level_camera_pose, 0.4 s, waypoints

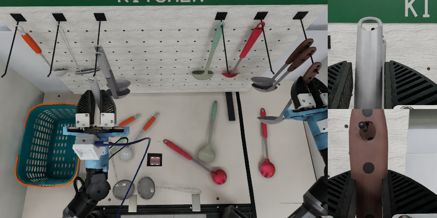R 386 515 253, -5 14 99, 100 2 5, 18. L -167 505 210, 0 -38 93, 100 0 0, 24. Camera 1021, 1 95 32, 100 -1 0
R597629313495514599600502505018 L458626303500462593600500500024

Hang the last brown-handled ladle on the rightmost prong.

R596628316495513599600502505000 L458626302501462593600500500000
